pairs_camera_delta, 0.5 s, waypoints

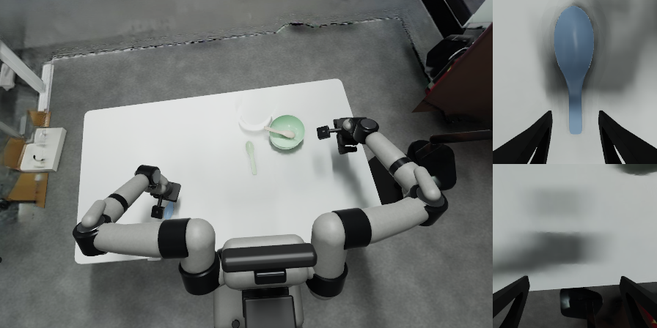R 363 -86 1184, 0 35 94, -6 -94 35, 89. L -301 126 1222, 0 35 94, -98 -19 8, 44. Camera 1232, -1 -35 -94

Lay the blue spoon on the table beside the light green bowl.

R: position x=+0 y=+0 z=+0 grip=+1 | L: position x=+0 y=+18 z=+33 rotation rx=-0.2 ry=-0.5 rz=-0.9 grip=-1
